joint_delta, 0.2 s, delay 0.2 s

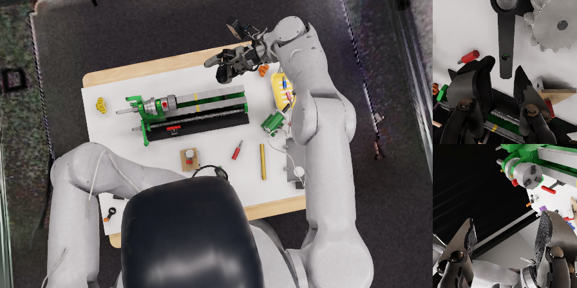R joints -175 78 96 -33 142 -17 79, 529 -117 226, 0 89 -45, -32 -43 -84, 61. L joints 2 -96 47 -101 74 -16 -43, 227 -74 68, 24 -31 -92, -19 91 -36, 17. Camera 155 -49 1361, 14 -3 -99, -20 -98 0

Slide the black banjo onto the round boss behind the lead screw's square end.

R500500500500500500500499 L510493508528512499526511
